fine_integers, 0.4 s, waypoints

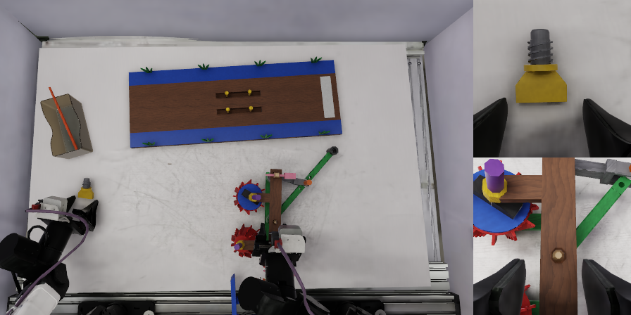R 239 -101 125, 87 -3 -50, -3 -100 1, 46. L 301 403 24, 88 -16 -45, -16 -99 2, 57. Camera 310 -6 841, 13 -1 -99, 0 -100 1
23865,-10079,12483,27006,-352,15613,4611,30058,40331,2374,25839,-1950,15833,5693

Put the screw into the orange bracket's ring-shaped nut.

24491,-10315,11436,26983,-490,15630,4570,30954,40572,2144,26058,-1990,15965,5644
